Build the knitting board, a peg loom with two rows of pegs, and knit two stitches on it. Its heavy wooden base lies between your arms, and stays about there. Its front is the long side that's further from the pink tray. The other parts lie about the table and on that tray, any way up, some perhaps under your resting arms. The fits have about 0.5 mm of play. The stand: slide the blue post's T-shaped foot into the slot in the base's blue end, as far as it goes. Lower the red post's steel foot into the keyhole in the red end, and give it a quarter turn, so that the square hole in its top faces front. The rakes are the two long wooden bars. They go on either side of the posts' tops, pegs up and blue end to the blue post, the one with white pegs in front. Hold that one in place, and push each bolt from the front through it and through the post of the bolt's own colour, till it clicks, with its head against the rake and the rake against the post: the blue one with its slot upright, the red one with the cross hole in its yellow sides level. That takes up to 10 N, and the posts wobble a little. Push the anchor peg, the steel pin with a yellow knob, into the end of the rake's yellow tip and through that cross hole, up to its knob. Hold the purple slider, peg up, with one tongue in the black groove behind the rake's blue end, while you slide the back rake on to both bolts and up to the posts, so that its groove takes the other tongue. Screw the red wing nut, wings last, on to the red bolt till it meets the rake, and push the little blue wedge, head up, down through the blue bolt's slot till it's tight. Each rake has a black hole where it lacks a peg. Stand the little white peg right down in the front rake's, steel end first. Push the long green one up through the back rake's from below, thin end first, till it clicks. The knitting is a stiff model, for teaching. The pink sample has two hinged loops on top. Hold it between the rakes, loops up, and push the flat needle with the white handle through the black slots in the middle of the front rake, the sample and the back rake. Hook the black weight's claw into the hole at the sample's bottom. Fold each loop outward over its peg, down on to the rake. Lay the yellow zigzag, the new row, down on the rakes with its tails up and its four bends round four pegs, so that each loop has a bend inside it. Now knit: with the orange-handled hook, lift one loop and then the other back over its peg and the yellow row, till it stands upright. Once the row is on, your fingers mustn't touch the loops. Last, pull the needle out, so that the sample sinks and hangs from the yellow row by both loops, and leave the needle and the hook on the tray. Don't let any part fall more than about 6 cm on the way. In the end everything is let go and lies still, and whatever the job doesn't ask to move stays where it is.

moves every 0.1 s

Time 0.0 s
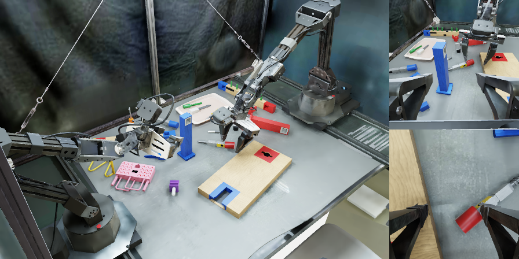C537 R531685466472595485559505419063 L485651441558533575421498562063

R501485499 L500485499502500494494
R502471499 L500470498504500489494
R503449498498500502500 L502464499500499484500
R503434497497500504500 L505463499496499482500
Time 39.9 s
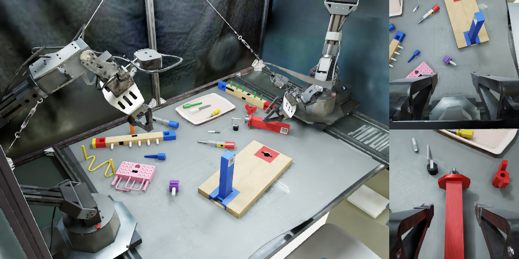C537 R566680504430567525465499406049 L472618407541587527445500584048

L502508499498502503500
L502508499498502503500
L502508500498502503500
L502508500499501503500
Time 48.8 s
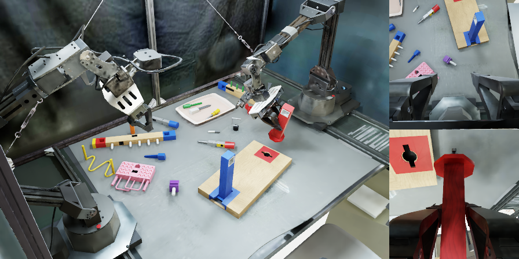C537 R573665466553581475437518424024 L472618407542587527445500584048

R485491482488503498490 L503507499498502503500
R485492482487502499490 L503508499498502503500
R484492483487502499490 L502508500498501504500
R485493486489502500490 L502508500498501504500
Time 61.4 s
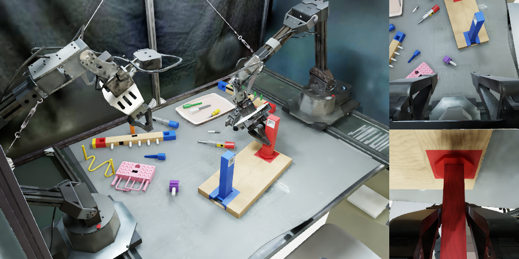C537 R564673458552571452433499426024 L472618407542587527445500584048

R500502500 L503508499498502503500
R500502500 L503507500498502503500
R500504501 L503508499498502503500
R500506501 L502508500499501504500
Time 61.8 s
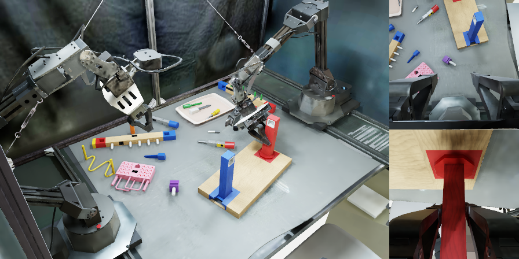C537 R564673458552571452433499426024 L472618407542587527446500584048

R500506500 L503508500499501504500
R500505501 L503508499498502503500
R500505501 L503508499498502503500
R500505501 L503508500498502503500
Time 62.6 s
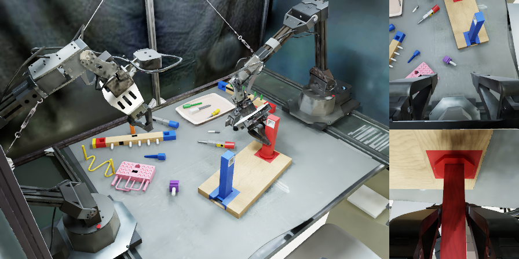C537 R564673458551571451432499426024 L472618407542587527445500584049

R500506501 L503508499498501503500
R500506500 L503508499498502504500
R500505501 L503508499498502504500
R500505501 L503508499498502503500
R500505501 L503508499498502503500
R499505501 L503507499498502503500
R500506501 L502507500499501503500
R499505501 L502508500499501504500
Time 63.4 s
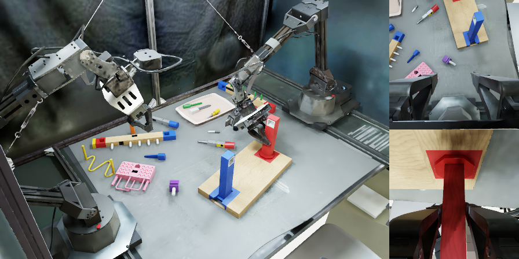C537 R564673458551571451432499426024 L472618407542587527446500584049

R500504500500495501490 L503507500499501503500
R501503499499490501490 L503508499498502503500
R502503500499486501490 L503508499498502503500
R501503501500484502490 L503508500499502503500
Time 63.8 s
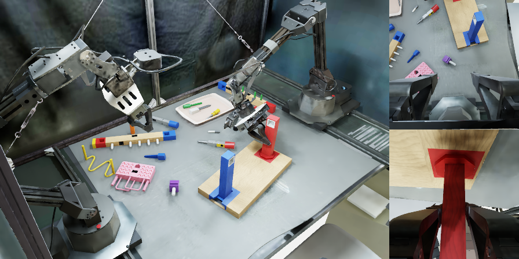C537 R564673458556570455439498421024 L472618407542587527446500584049

R501503501501483502490 L503508500499501503500
R501502500501483502490 L503507500499501503500
R501503501500483502490 L502508499498502504500
R501503501500483502490 L503508499498502503500
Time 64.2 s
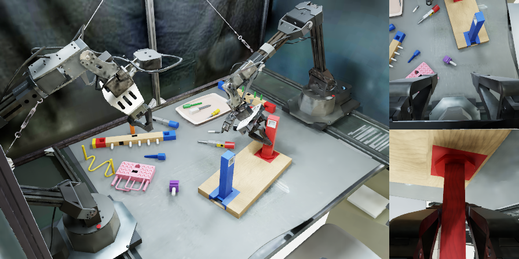C537 R565673458563570465454497411024 L472618407542587527445500584049

R501503501501483501490 L503508499498502503500
R501503501501483501490 L503507500499502503500
R501502501500483502490 L502508500498501503500
R501502501500483502490 L502508500498501503500
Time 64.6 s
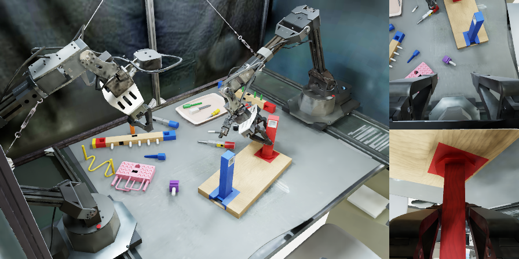C537 R565673459568570477470497405024 L472618407542587527445500584049

R501502501500483501490 L502508500499502503500
R500502501500483501490 L502508500499502504500
R500502501501483501490 L503507500499502503500
R501502500501483501490 L503508499498502503500
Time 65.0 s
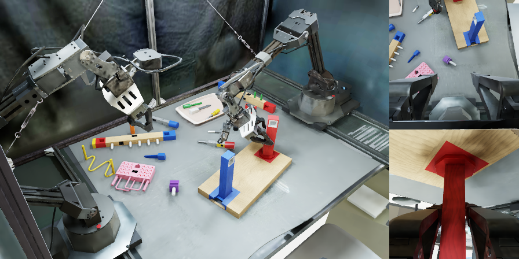C537 R565673459571570489488497401024 L472618407542587527446500584049

R500502501500484502490 L503508499498502504500
R501502501500484501490 L503508499498502504500
R500502501500483501490 L503508499499502503500
R500502500500483501490 L503508500499501503500
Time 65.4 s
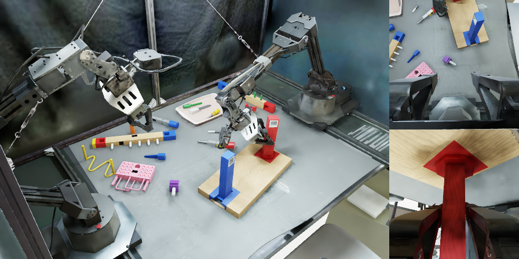C537 R565673460571570501505497400024 L472618407542587527446500584049

R500502500500483501490 L503508499498501503500
R500502501500483501490 L502507499498502503500
R500502501500483501490 L503508499498502504500
R500502501500483501490 L502508500499501504500
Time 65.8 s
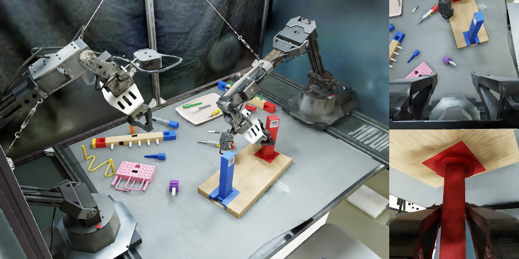C537 R565673461570570514522497403024 L472618407542587527446500584049

R500502501500483501490 L503508499498501503500
R500501501500483501490 L503508499498502503500
R500501501500484501490 L503508499498502503500
R500501501500484501490 L503508500498501503500
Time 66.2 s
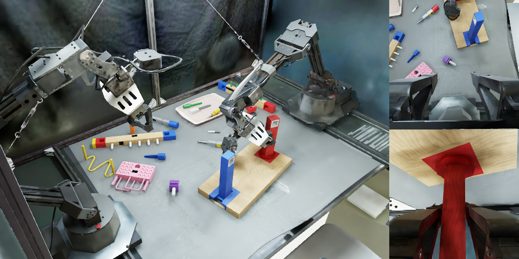C537 R564673461566571525539497408024 L472618407542587527446500584049

R500502501500483501490 L503508500499501503500
R500501501501483500490 L502508500499502503500
R500501501501483500490 L503508500498502504500
R500501501501484500490 L503508499498502503500
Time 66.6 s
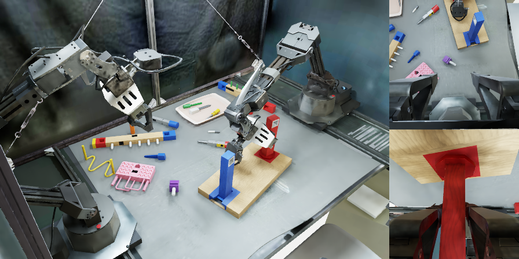C537 R564673462560571537555497417024 L472618407542587527446500584049

R499502501501485501490 L502508499498501504500
R499501501501485500490 L502508500499501503500
R499501501500484500490 L502508500499502503500
R499501501500485500490 L503508500498502503500
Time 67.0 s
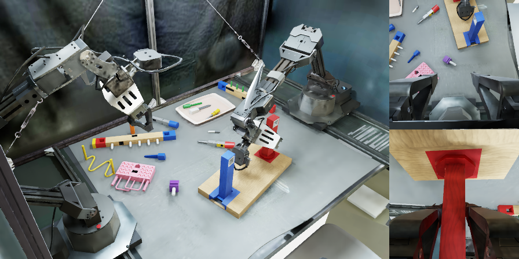C537 R564673462552571547569497428024 L472618407542587527446500584049

R500501500501490500490 L503508499498502504500
R500501500501495500490 L502508499498501503500
L502508499498501503500
L503508500498501503500
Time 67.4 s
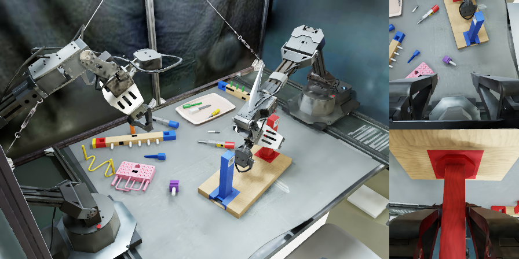C537 R564673462549571550573497432024 L472618407542587527446500584049

L503507499499501503500
L503508499499501504500
L503508499499502504500
L503508499498502503500
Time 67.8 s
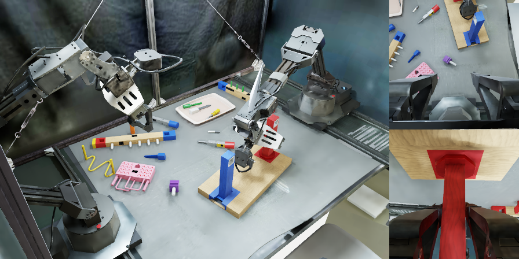C537 R564673462549571550573497432024 L472618407542587527445500584049

L502508500498502503500
L502508500498502503500
L502508500498502503500
L503508499498501503500
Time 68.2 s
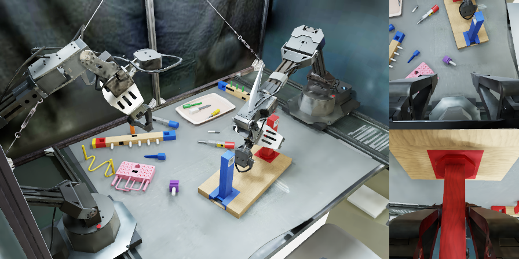C537 R564673462549571550573497432024 L472618407542587527446500584049

L503508500499501504500
L503508499499502503500
L503508499499502503500
L503508499498501503500
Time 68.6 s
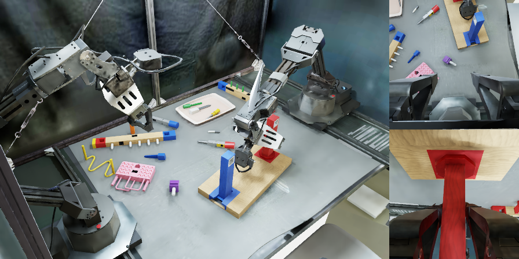C537 R564673462549571550573497432024 L472618407542587527446500584049

L503508499498502503500
R500502500 L503508499498502503500
R500502500 L502508499498501504500
R500502500501499500517 L502508500498501503500
R500502500501499500517 L502508500498501503500
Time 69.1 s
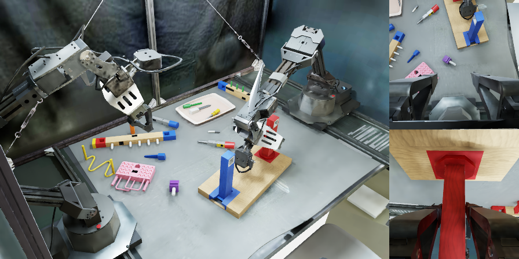C537 R563674462549571551573498432032 L472618407542587527446500584049

R500501499500499500514 L503507500499502503500
R501497499 L503507500499502503500
R501495499 L503507499499502503500
R501495499 L503508499499502503500
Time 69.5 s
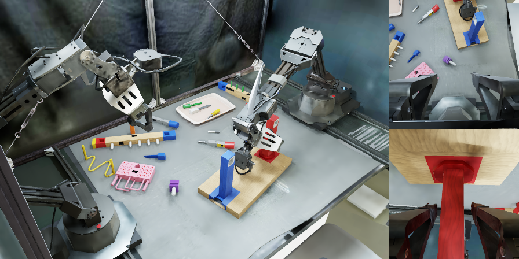C537 R563675462549571551574498432040 L472618407542587527445500584049

R501495499 L503508499498502503500
R501494499 L503508499498502503500
R501495499 L502508500498501504500
R501495499 L502508500499501504500
